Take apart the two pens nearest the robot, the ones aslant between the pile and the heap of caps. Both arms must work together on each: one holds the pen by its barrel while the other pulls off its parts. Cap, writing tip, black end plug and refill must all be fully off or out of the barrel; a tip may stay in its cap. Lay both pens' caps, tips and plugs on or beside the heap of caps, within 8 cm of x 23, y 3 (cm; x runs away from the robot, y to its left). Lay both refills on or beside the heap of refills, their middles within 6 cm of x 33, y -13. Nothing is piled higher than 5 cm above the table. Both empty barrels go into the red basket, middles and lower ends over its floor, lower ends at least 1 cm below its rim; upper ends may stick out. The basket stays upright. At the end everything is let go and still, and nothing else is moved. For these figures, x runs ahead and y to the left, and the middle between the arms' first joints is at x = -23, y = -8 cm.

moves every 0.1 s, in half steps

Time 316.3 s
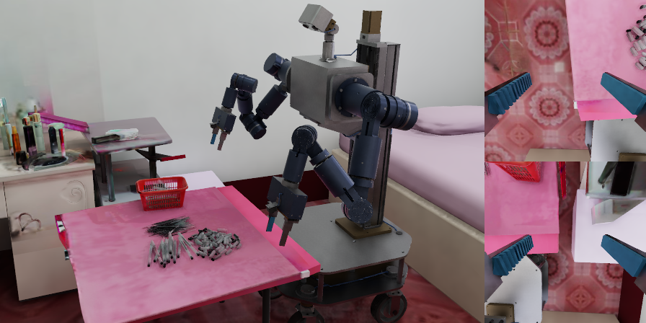C520 R468684795471595487463502593091e506664844 L525688589476596488465503594092e587665591

R500502483497506497500 L485506512500508500500
R509508463494510493500 L467506526500516504500
R513512426489522490500e478500456 L440516548504532508492
R513516396483534483500e472500436 L416526567504546508492e485488490
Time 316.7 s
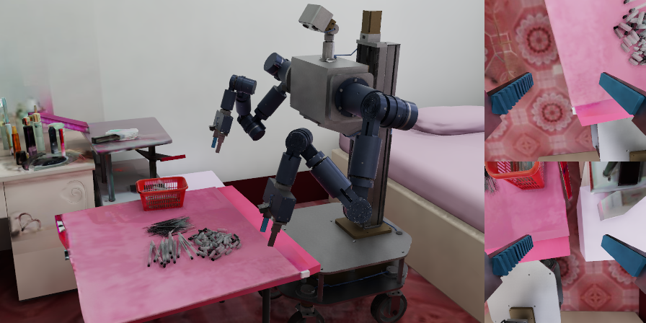C520 R468685784474595484479511597092e504665837 L516692596472596494484501599087e586665591

R511518385481536482500 L406530574503550510489e476484491
R514518377481536482500 L402530575503552510491
R516518376480536480495 L401528578504552508490
R515520378480538480495e506504426 L400526580505552510491
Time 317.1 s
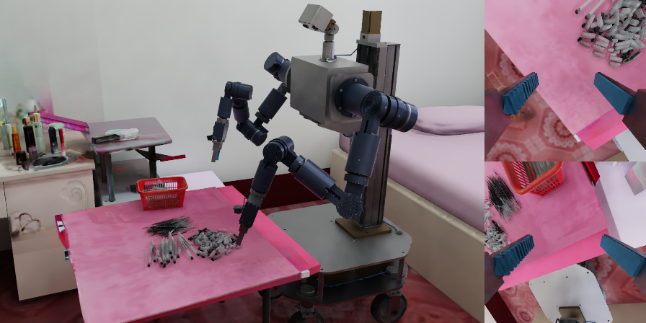C520 R470689758481595475512527595089e503667818 L496700611468594508525500597072e578661591

R515522378481538482493e510502433 L400526580505552510489
R515522378481536482494 L402526579503552510491
R516522376479538482490 L400524580505552510489
R515524378479538482491 L399524582505552508490
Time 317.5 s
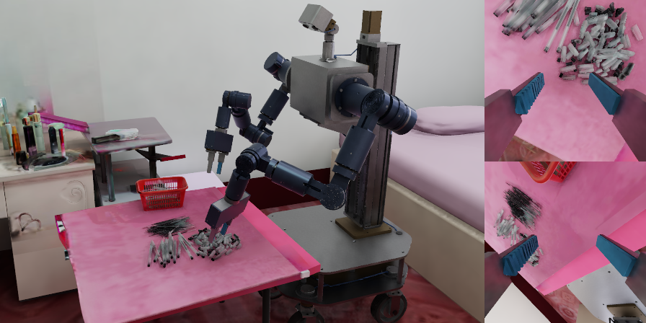C520 R470693731483592466545538581077e507667803 L476709628469592523562501578058e565654596

R515526378479538482485 L402522579504550508490
R517526378481538482486 L405518578503548510492
R517528378481536482481 L431508560504532508494
R517530378479536482484 L455498541504518506495
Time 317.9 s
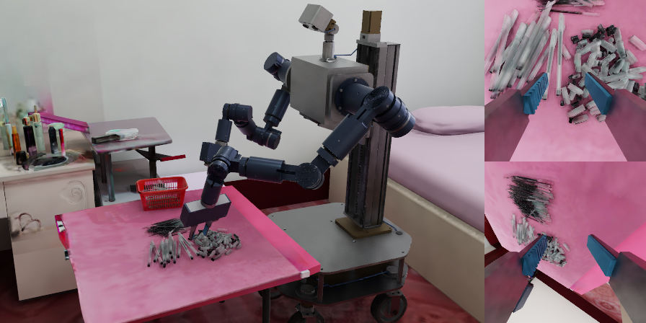C520 R471699705482588457572542556052e515667789 L460715640474591533583503556048e550643606

R518528383481536482482 L475494523503510503500
R518528389483534483485 L488490508
R517520419487524489490 L495490509
R514512450492514493493e492490488 L495492509
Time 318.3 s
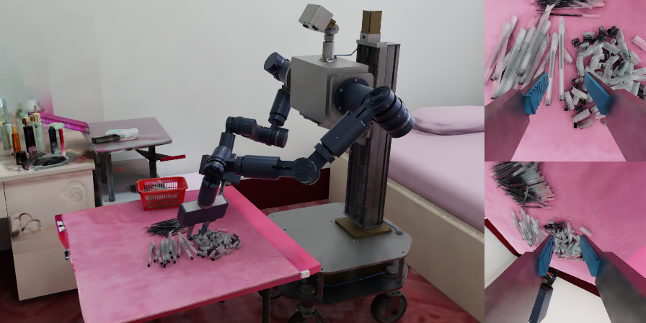C520 R473705685480585451586539533033e520664780 L458715641475590534584503554047e547640608

R512504474496504494500e482494502 L495492509
R508502495 L495492507
R511502498 L496496505
R511502498 L497496503
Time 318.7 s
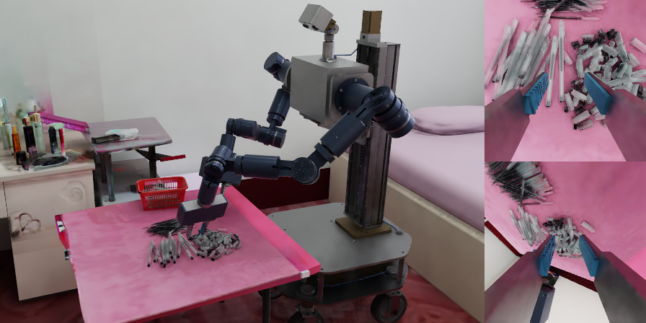C520 R473705683481584450587538531032e518663780 L458714642474590535584504553047e547640608

R510502497 L499496502
R510502497
R507500498
R504500500
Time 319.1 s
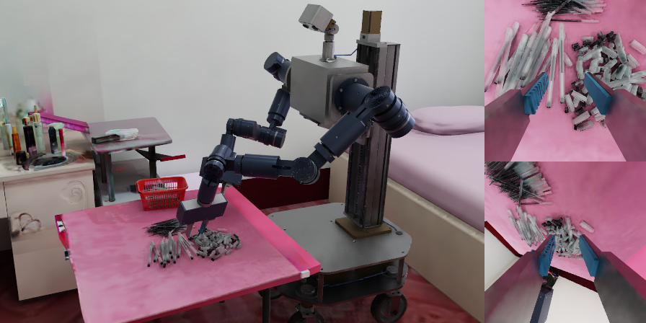C520 R473705684481585450587538531032e518663780 L458714642474590535585504553047e547640608

hold
hold
L496510500499500502489
L491522501499498502489
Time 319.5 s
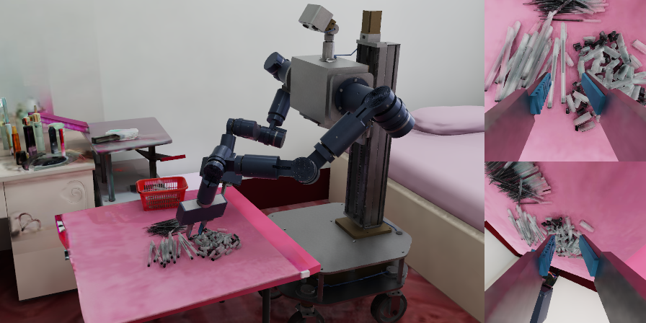C520 R473705683481585450587538531032e518663780 L457715642473590535584504554039e547640609

L489538502499498502477
L484548503499498504479
L490534503499498504491
L497518503
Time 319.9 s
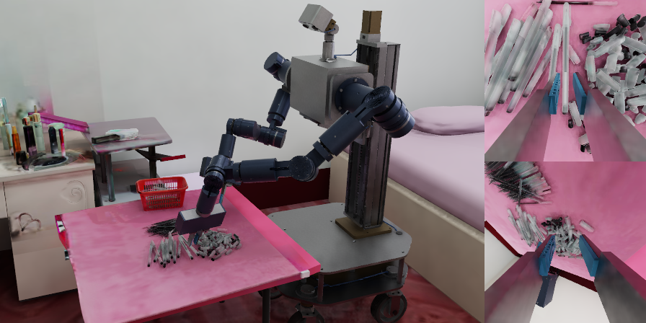C520 R473705683481585450587538531032e518663780 L455723642471590533583506555017e546640612

L499508502
hold
hold
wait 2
L498504499502500501500
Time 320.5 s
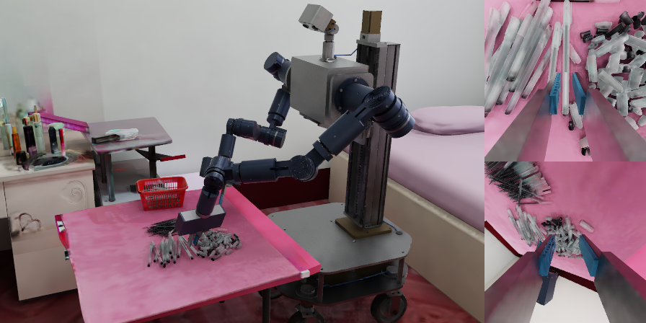C520 R473705683481585450587538531032e518663780 L455724642471590533583507555016e545639613

L495510502504502501500
L497510503
L497508501
L497508501
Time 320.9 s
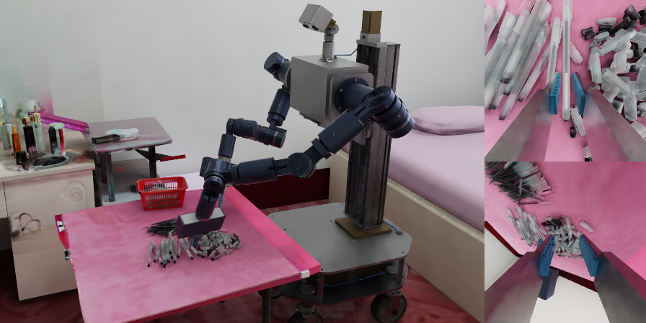C520 R473705683481585450587538531032e518663780 L455726643471589535584506554016e544638614

L499504502
L499502502
L500506500
hold
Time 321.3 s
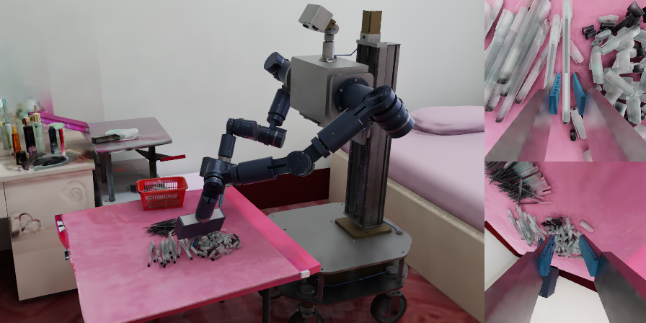C520 R473705683481585450587538531032e518663780 L454727643471589535584506554016e543637615

hold
hold
hold
L500500500500500500485
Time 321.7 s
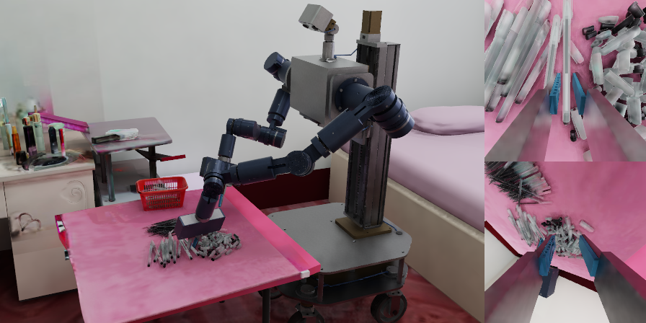C520 R473705683481585450587538531032e518663780 L454727643471589535584506554016e543637615

L500498500500500500485
L500500500500500500493
Re490500509 L501500498500500500493
Re485500512 L500484500500500500493
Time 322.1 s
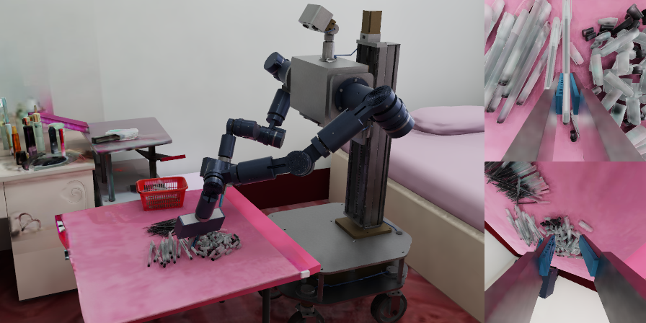C520 R474706684482585450587537532032e518663780 L454726643470589535584506554009e544637615

L500472500
L514450497497502501493
L527432495497504503493
Re477498515 L561458491492510505493
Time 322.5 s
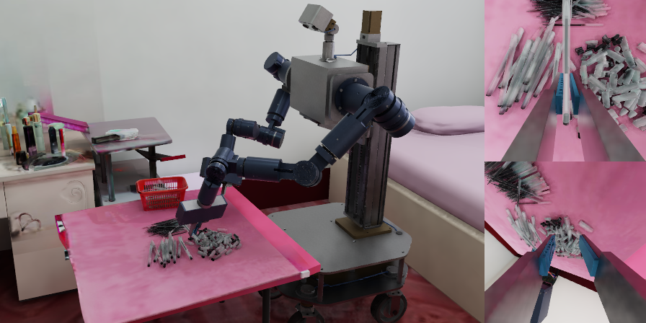C520 R474706683482585450587537532032e517663780 L457713643469588535585510552009e550644607

Re475496516 L588482488486512508493
R505512487 L601498486486514508493
R514520469 L600500488486516508493
R525528445 L598500487486514508493
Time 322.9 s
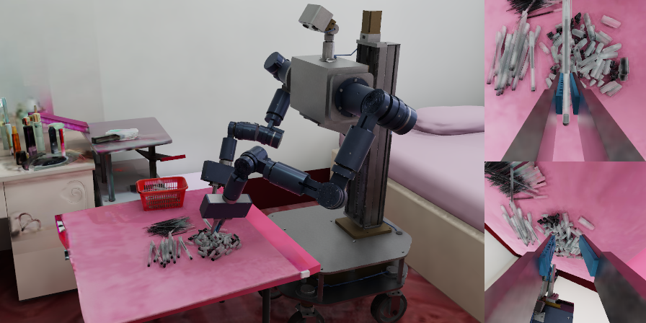C520 R476709679482585450587537532032e516661779 L478711641466589529589520541009e567656596

R532534426 L597500487486514508493
R528520429e491464460 L572502490490510505493
R523506438e483460464 L549502495492506504493
R512500457 L524500498
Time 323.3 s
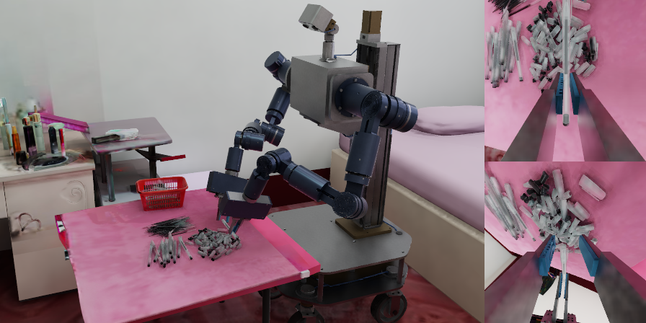C520 R482713664482585450587537532032e516654770 L491711640464590525590527533009e578660590

R508498473 L507502498
R502500488
Re485498507
R495502502e484498509
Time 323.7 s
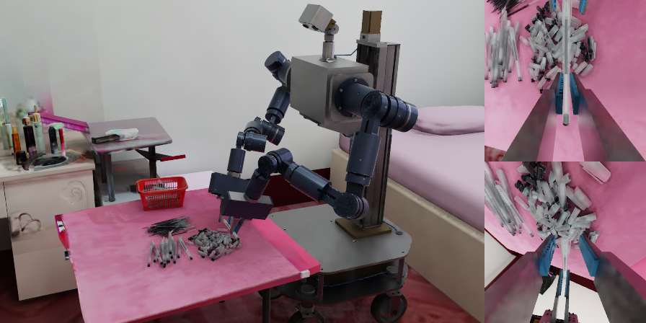C520 R483712661482585450587537533032e516652767 L492711640464590525590527533009e578661590

R492502504
R495502502
R494502504
R497500503
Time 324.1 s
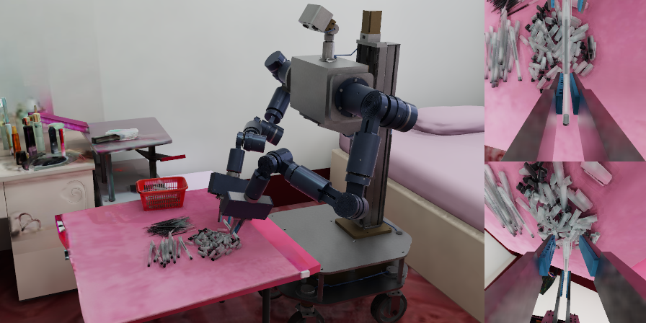C520 R483712662482585450587537532032e516652767 L492711640464590525590527533009e578661590

hold
hold
hold
R501500492498500499487
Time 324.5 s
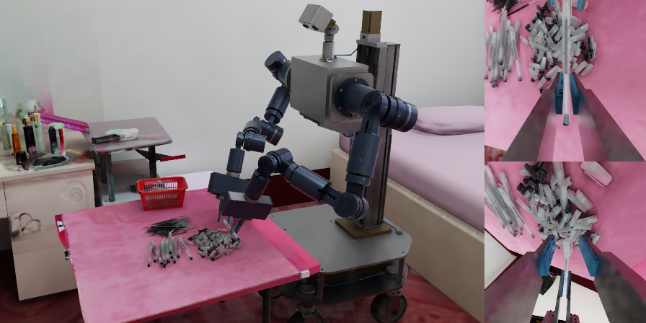C520 R483712662482585450587537532032e515652767 L492711640464590525590527533009e578661590

R503502486500500500487
R503502492500500500478
R501498496500500500480
R500500500500500500491e482492504
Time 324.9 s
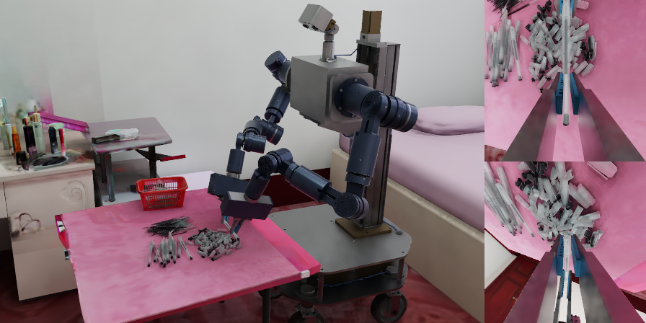C520 R483713660482585450587537532010e515650766 L492711640464590525590527533009e578661590

R500500500500500500491e483496506
R495500509499500502491
R494500515
R490502526
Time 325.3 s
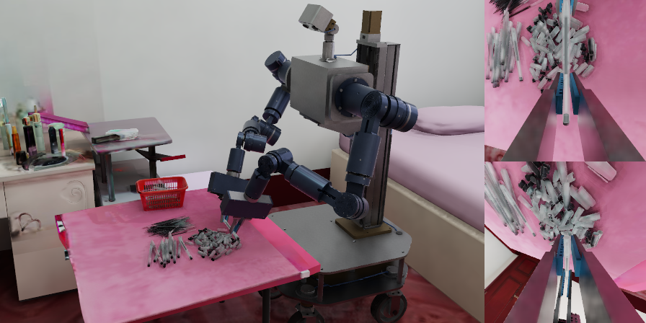C520 R482712662481584449587538531010e513651769 L491710640464590525590527534009e578661590

R487502536e465510536
R491512535e467510537
R497520531
R514530507
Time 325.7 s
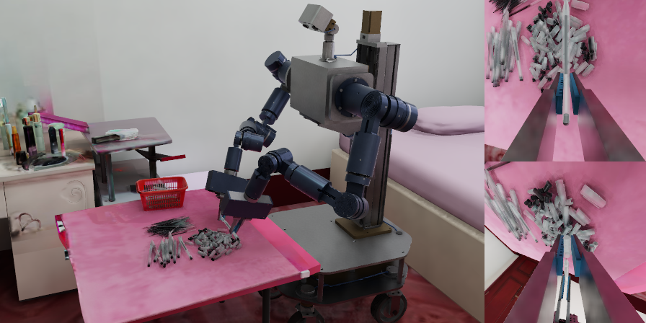C520 R480714668481584449587539531010e509654775 L491711640464590525590527534009e578661590

R528542487
R527534484
R519524490
R510514495501500498514e489490496
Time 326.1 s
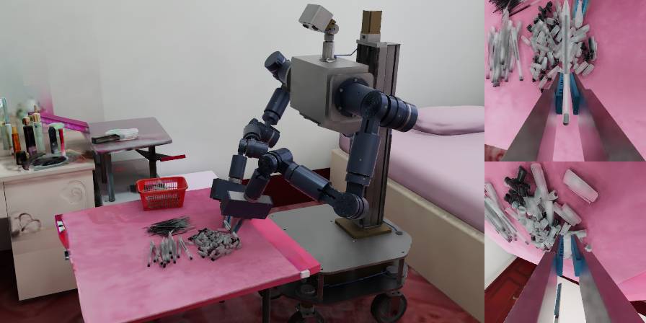C520 R485720665481584449587538531013e512655773 L491711640464590525590527534009e578661590

R504504500501500498509e480488501
R497484501
R495470502
R485466494498500499504
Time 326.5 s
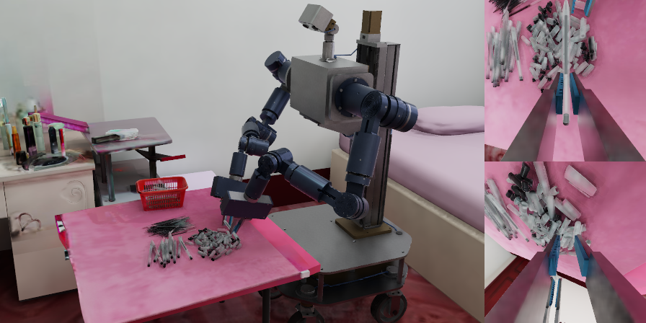C520 R484716665482584449587538531020e510653773 L491711640464590525590527534009e578661590

R477464487
R490478481
R505496481e491476484
R506500489e489486494
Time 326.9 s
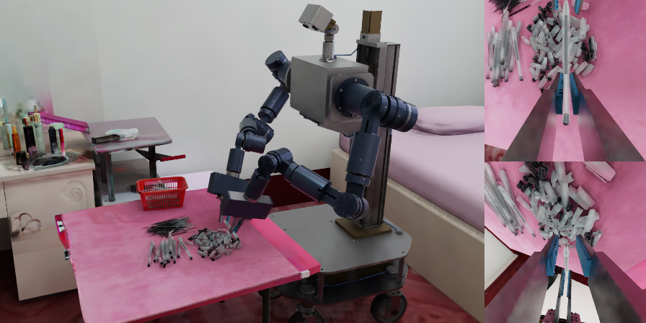C520 R482712661482584448587538531023e508649770 L491711640464590525590527534009e578661590

hold
R501504503
R501504503
hold
hold
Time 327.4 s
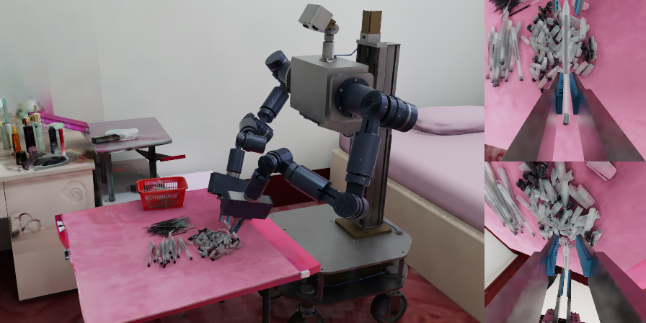C520 R483712661482584448587538531023e507648770 L491711640464590525590527534009e578661590

hold
hold
hold
R500498494500498500495
R502496488500498500495
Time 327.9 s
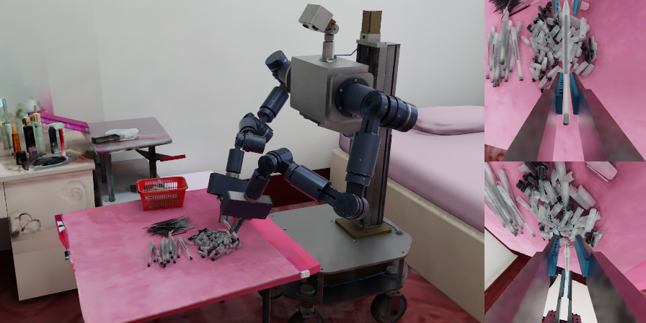C520 R482712660482584448588537531020e507648769 L491711640464590525590527534009e578661590

R502496494
hold
R500500500500500500481
R501500498500500500481
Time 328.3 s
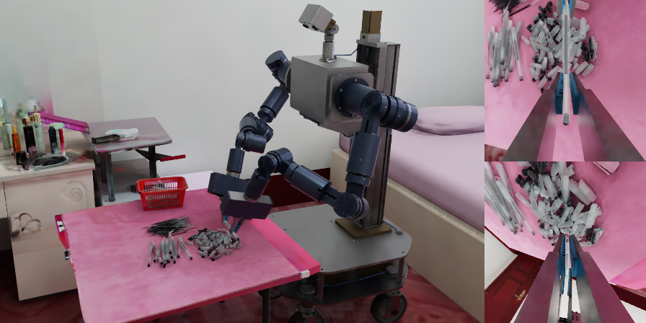C520 R483712660483584448587537531005e507647769 L491711640464590525590527534009e578661590

hold
Re490494503
R497500508e482498513
R492500516
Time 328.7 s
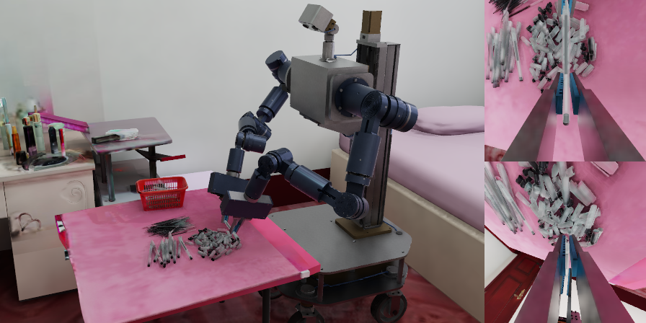C520 R483712660483584448587538532005e506647769 L491710640464590525590527533009e578661590

R490500526
R487502536
R481512523
R479520509
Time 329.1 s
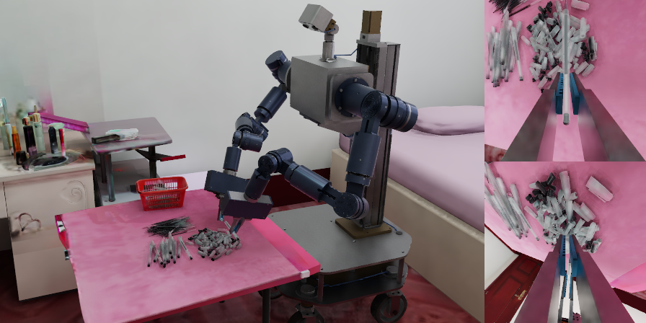C520 R479712665482583448587539531005e503649774 L491711640464590525590527534009e578661590

R481528489
R481536472
R487526472
R491516478
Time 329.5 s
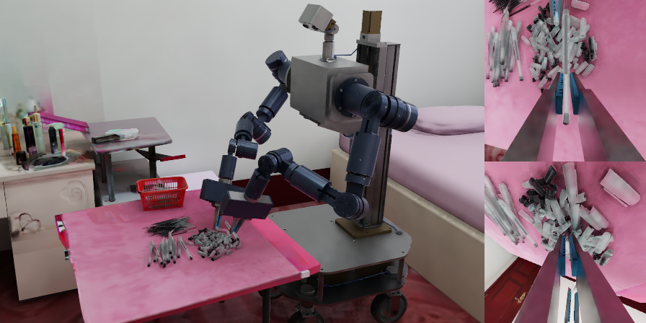C520 R475720662482584448587537531005e506647769 L491711640464590525590527534009e578661590

R497506486498500499514e499484487
R501500496498500499511e489490500
R502482505
R505466508
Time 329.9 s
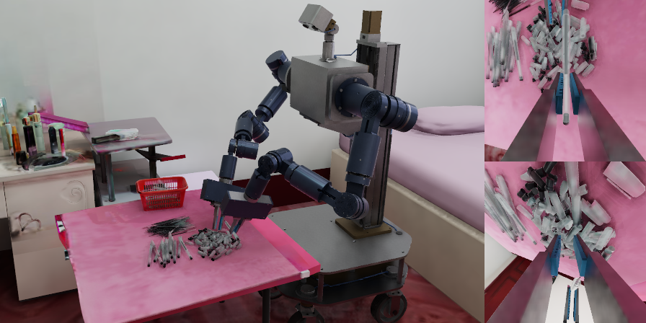C520 R476718661483584448587538532017e504645769 L491711640464590525590527534009e578661590

R522464515504500501507
R541464522506500502507
R528480504
R510498485
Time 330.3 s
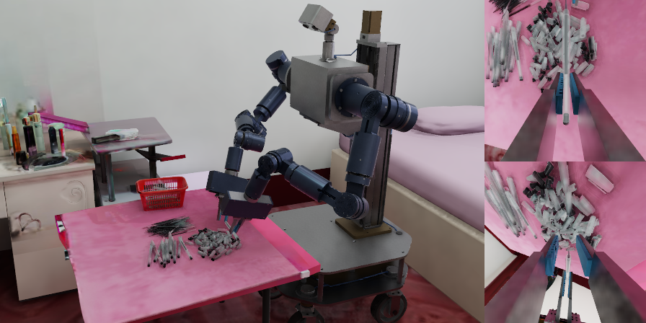C520 R481712663482585450587538532024e502645771 L491711640464590525590527534009e578661590

R505502487
R504500495
hold
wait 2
R504502495
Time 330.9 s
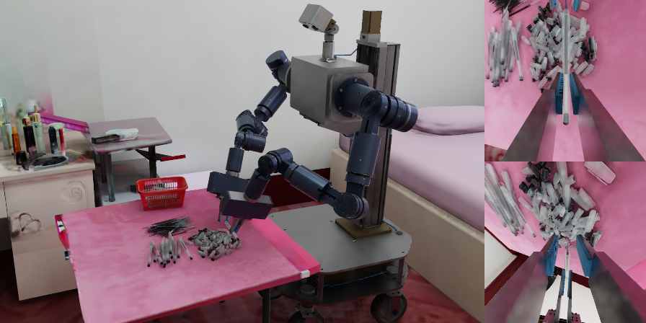C520 R482712661482585450587537532024e503645770 L491711640464590525590527534009e578661590

R505502491
R506500489500500500495
R507498488500500500495
R505500493
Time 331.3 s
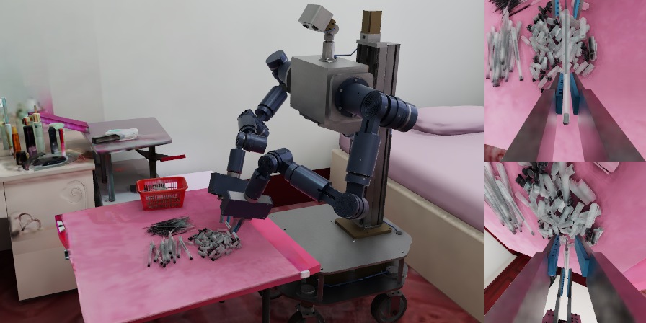C520 R483712659482585450587537532020e505644767 L491711640464590525590527534009e578661590

hold
R500500500500500500480
R500500500500500500480
hold
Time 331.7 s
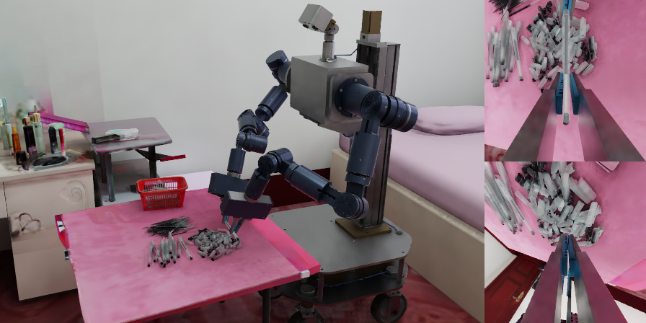C520 R483712659482585450587537532002e505644768 L491711640464590525590527533009e578661590

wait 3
R493500512
R488500527
R477502556
R469504578
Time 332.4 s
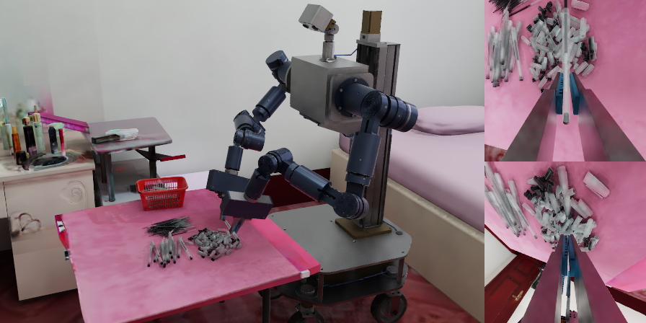C520 R480711667482584449586539533002e500647776 L491711640464590525590527534009e578661590

R464506585
R464504585
R464504587
R465506587
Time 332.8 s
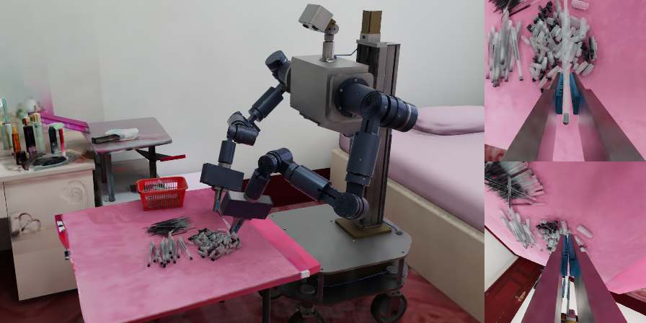C520 R474711683482584449587538532002e493652791 L491711640464590525590527534009e578661590

R464508563499528491499
R459510540496554482499e528530510
R465510519495562479499e539526482
R473512505496568477499 Le501506509
